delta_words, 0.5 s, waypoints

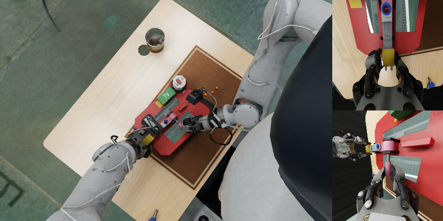R 66 1021 116, -81 57 -14, 45 76 47, 15. L -69 1020 69, 33 89 32, 69 1 -73, 30. Camera 1109, 0 98 17, 100 0 0

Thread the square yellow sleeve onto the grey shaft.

R right 0 tipaway 0 close 15 L right 11 away 10 tipaway 0 close 30
